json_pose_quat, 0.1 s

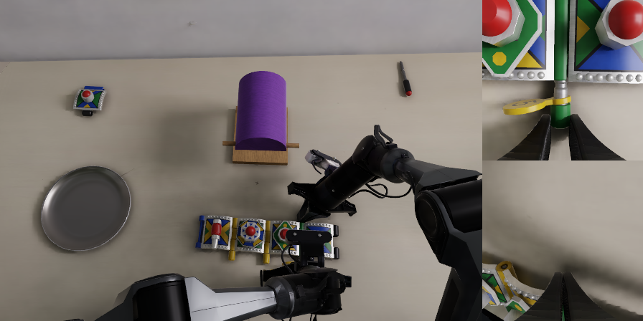R 278 -112 17, -25 51 -82, -13 -86 -49, 0. L 153 -102 18, 26 1 -96, -6 -100 -3, 14. Camera 10 -1 872, 43 3 -90, 1 -100 -3
{"right": {"position": [0.278, -0.112, 0.017], "rotation": [0.262, -0.954, 0.030, 0.141], "gripper": 0.000}, "left": {"position": [0.153, -0.102, 0.018], "rotation": [0.012, -0.991, 0.031, -0.133], "gripper": 0.014}}

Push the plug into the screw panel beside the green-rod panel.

{"right": {"position": [0.266, -0.110, 0.015], "rotation": [0.260, -0.951, 0.025, 0.165]}, "left": {"position": [0.165, -0.101, 0.021], "rotation": [0.009, -0.990, 0.030, -0.140], "gripper": 0.000}}
